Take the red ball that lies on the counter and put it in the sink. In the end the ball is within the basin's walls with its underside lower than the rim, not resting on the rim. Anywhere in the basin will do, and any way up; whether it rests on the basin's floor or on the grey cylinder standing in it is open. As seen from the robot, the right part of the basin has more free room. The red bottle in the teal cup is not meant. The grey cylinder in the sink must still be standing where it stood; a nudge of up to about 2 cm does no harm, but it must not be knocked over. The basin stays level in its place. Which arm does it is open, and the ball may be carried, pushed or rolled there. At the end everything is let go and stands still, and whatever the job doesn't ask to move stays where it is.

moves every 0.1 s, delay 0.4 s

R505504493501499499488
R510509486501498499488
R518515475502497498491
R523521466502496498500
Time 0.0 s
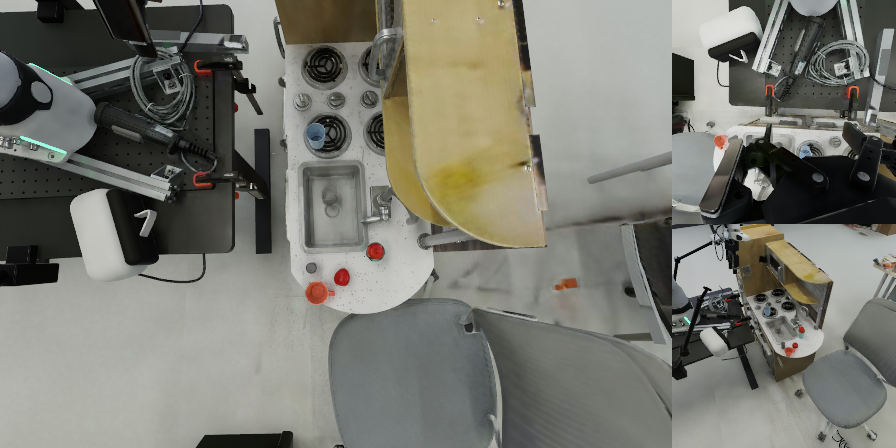C583 R440588324476595482492516598087e343484326

R525523462502496499500
R526525461502496499500
R527525461502495499500
R530524461501495498500
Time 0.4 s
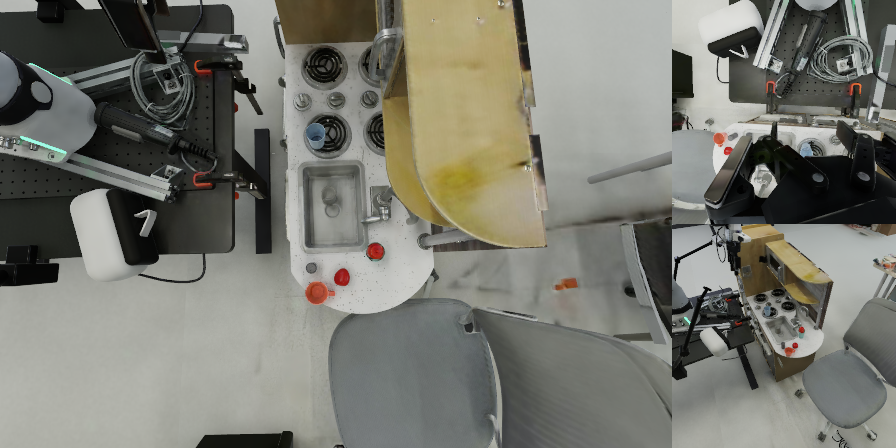C583 R442590321478596483491515598075e345483325

R524517470501496499500
R525517469501496499500
R526517468501495498500
R529520463501495498500
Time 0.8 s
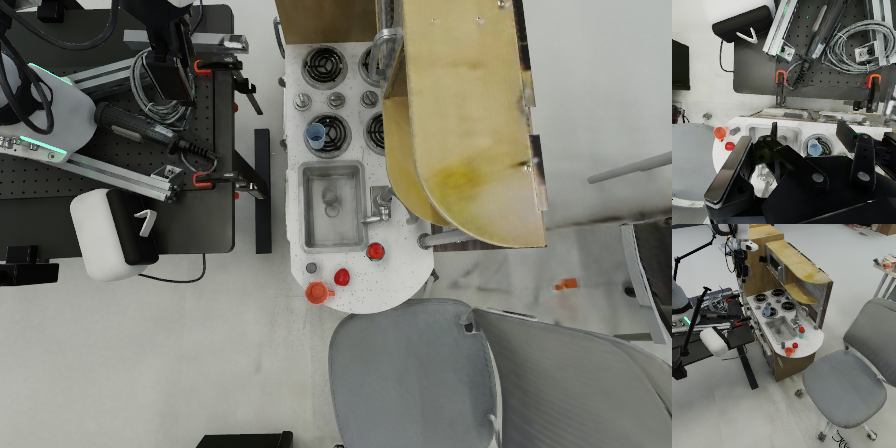C583 R449597311480597485488513598075e352483324

R523516469501496498500
R524518468501496499500
R526520467501495498500
R529522463502494498500
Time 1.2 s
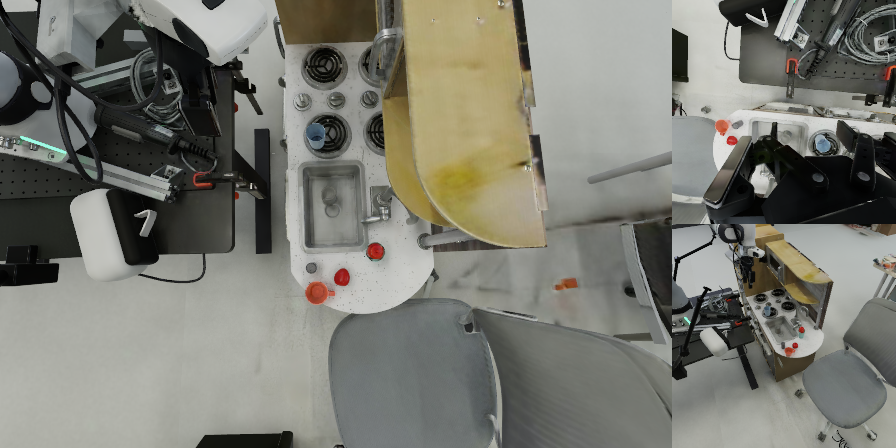C583 R455603303482597486485511598075e360483322

R524518469501495498500
R524520468501495498500
R526521468502495498500
R528524465502495498500
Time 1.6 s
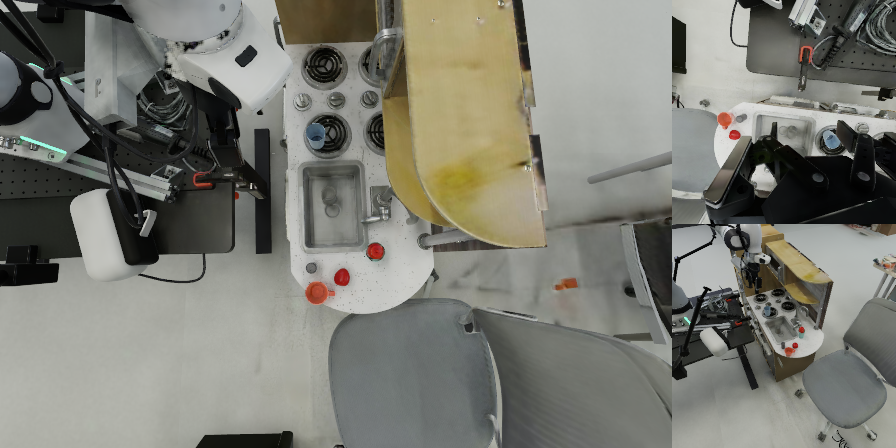C583 R461608295484598487482510598075e368484320

R523519471502496498500
R524521471503496498500
R526523471503496498500
R529525467504495497500
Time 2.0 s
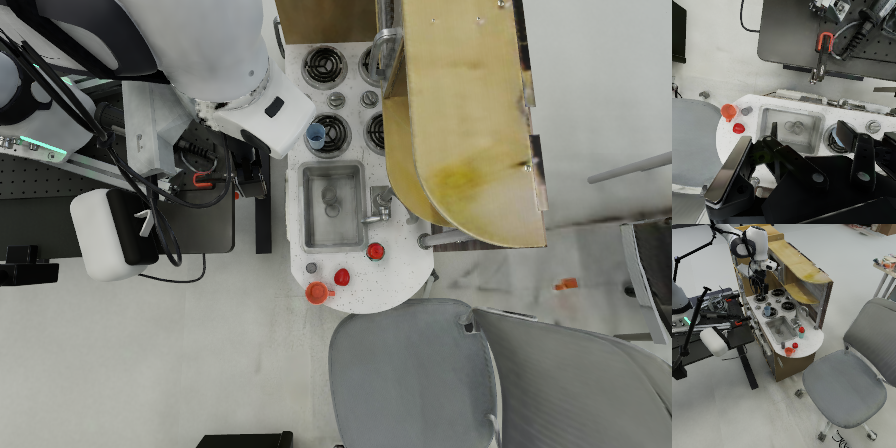C583 R466614286486598488478509597075e377486318

R524521473503496498500
R524523472503496498500
R526525471503496497500
R529527468504495497500
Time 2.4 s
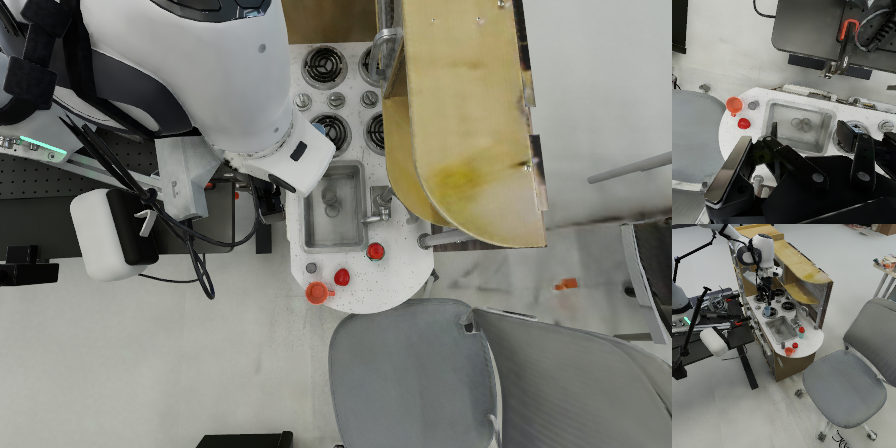C583 R472620278488599489475508596075e385489315

R524522474503497497500
R524525472503497497500
R526527472503496497500
R528530470504495497500
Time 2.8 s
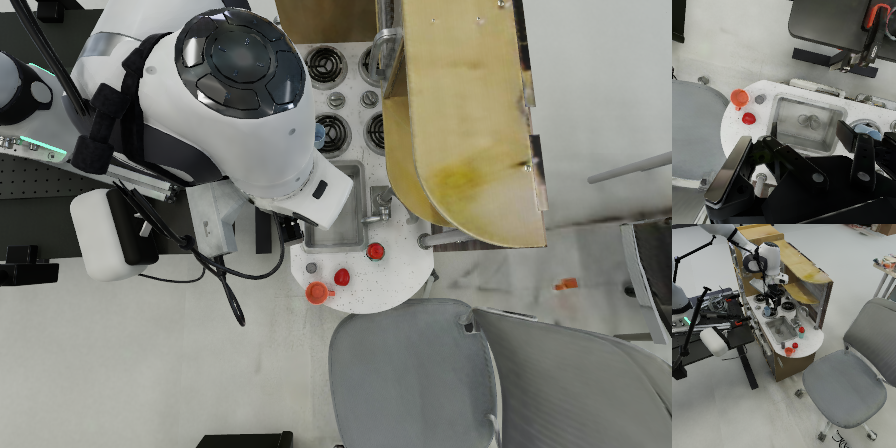C583 R477627271490599491471506596075e393493311

R524524476503496497500
R525527476503496497500
R526529476503496497500
R529532473504496497500
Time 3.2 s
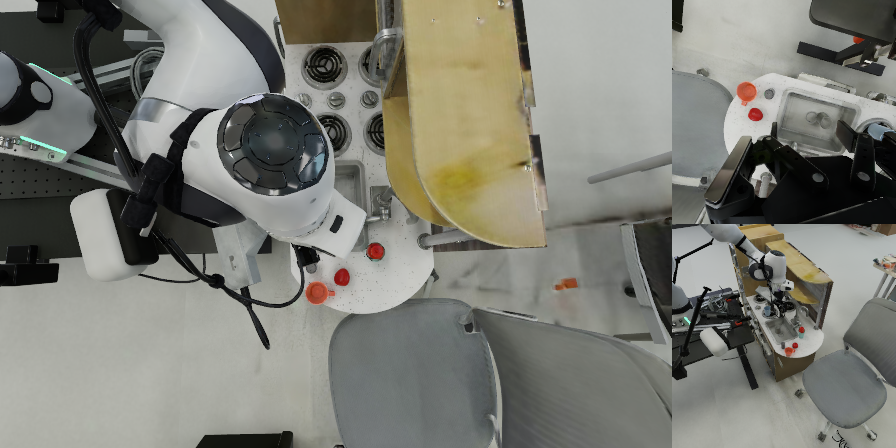C583 R483634263492599493468505595075e400499307

R524526478504497497500
R524530477504497497500
R525532477503497496500
R527536475503496496500
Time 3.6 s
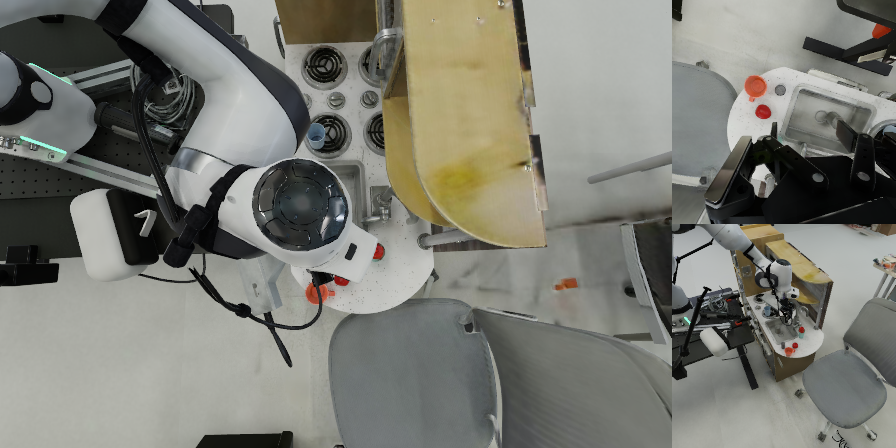C583 R488641255494600494465503594075e407505302

R523529481503497496500
R522533481503497497500
R523536481503497497500
R523538480503497496500
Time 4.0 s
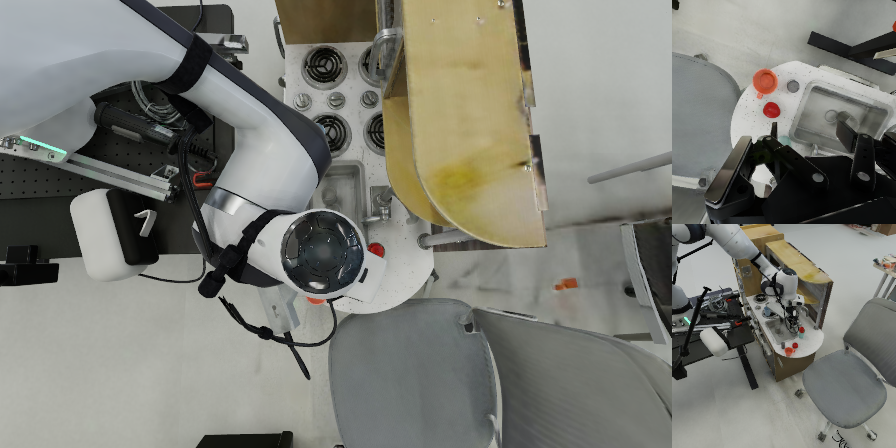C583 R492649249495600496463502593075e412513296

R521533484503498496500
R518532487503498497500
R516528490502498497500
R515525492502498497500
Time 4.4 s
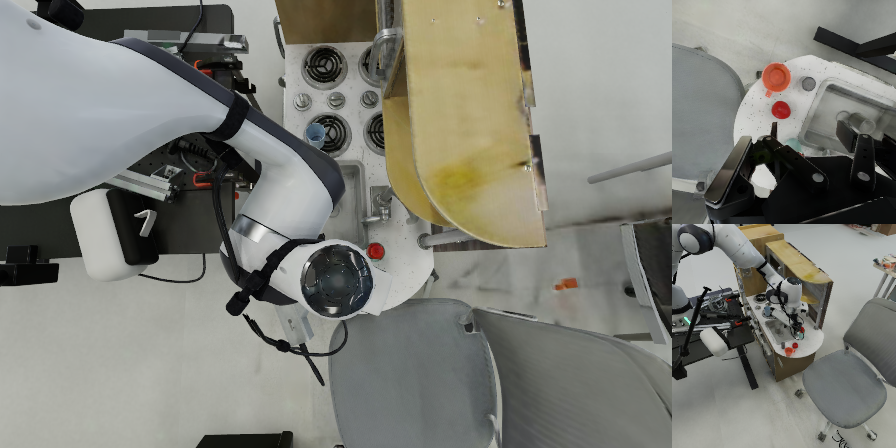C583 R496658243496600497460501592075e417522292

R513522494502499497500
R512519494502499497500
R510514495502499497500
R509511496502499497500
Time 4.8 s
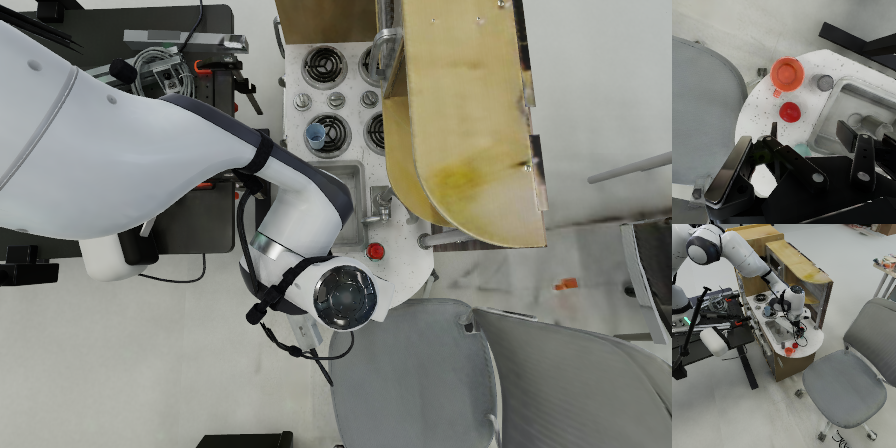C583 R499667240497600498459500591075e420530288

R508510498502499497500
R507510498502500497500
R507511499502500497500
R507512499502500497500
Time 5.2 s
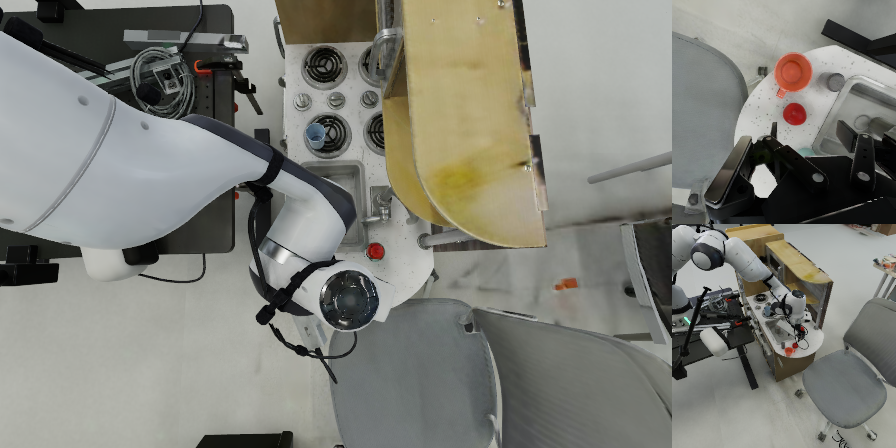C583 R500673238497600499458500591075e421535286

R506509499
R506506499
R506503499
R506502499
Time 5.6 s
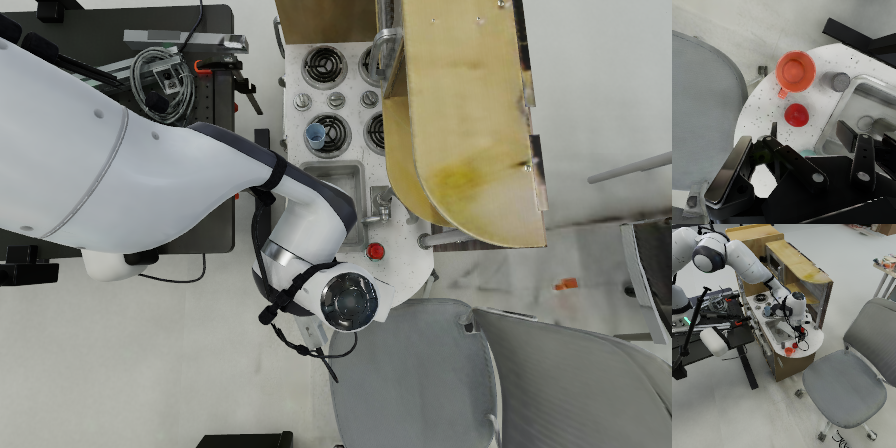C583 R501675238497600499458500591075e422538286

R506501499
R504501499
R503502500
R503502500
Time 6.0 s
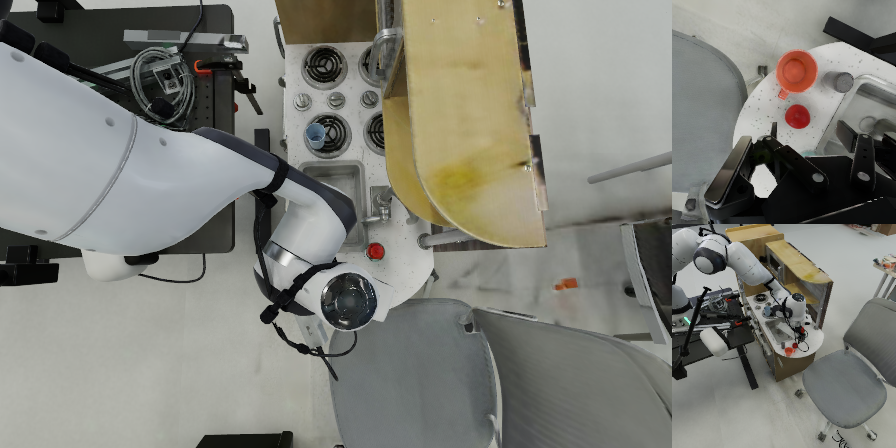C583 R501677238498600499458500591075e422539285

R503502500
R503502500
R503501500
R503501500
R502501500
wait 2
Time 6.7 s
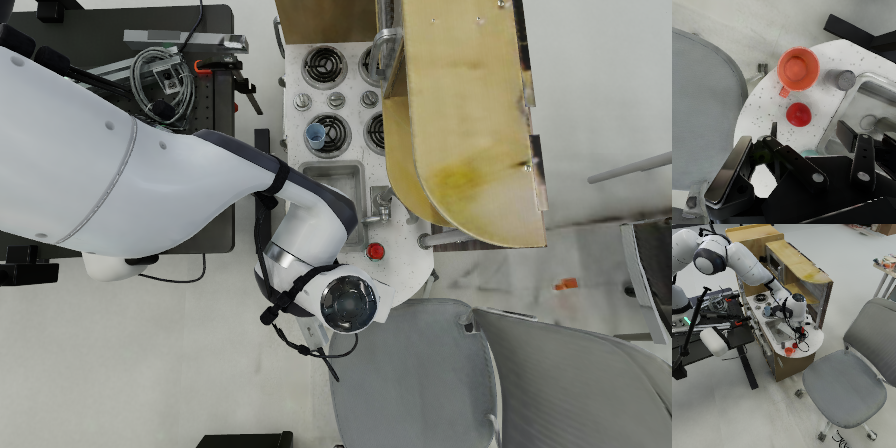C583 R502677238499600500458500591075e422539285

hold
hold
hold
hold
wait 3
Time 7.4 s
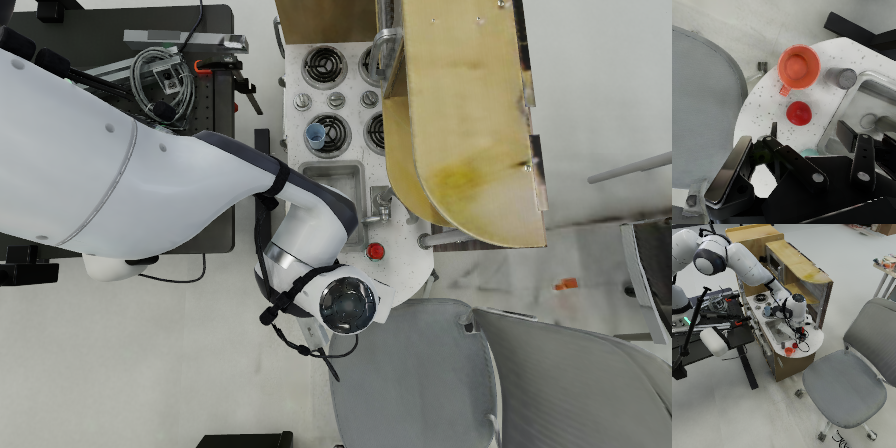C583 R502677238500600500458500591075e422540285

hold
R501507500500497500500
R503514500500495500500
R503523499500493500500
R503529498499493501500
R503529497499494501500
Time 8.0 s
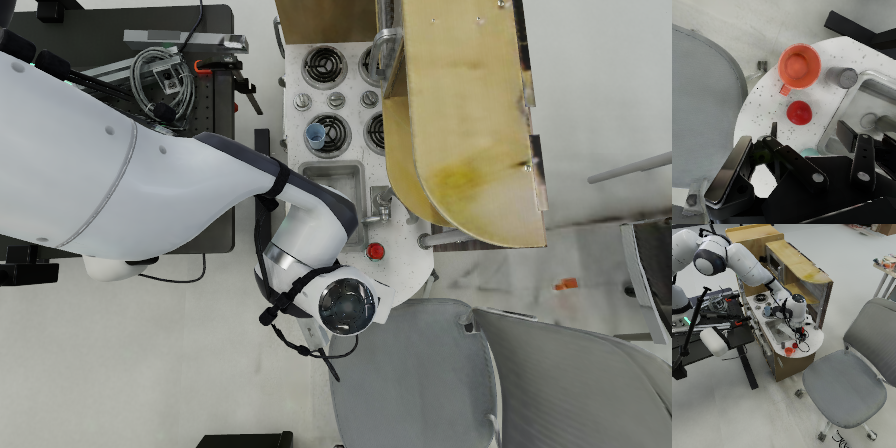C583 R502677238500600501458500591075e422540284

R503526497499496500500
R503521497498497500500
R503516496
R502512496
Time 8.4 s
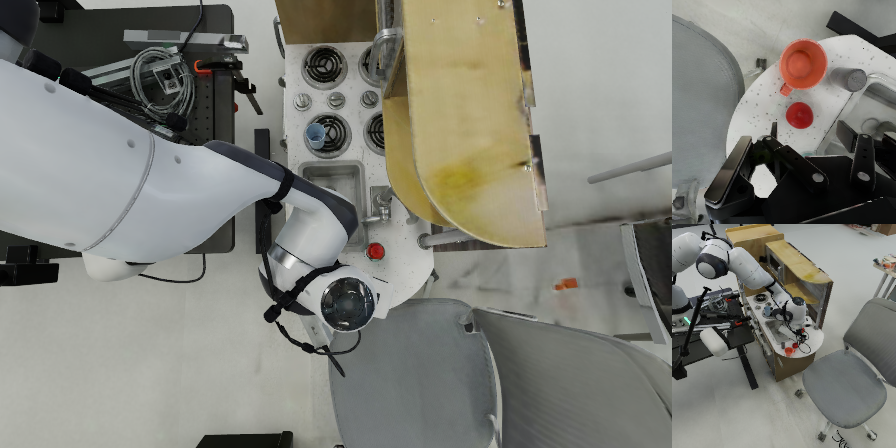C583 R503683238500600501453499588075e423544284

R501509496
R501508497
R500509497
R500510497
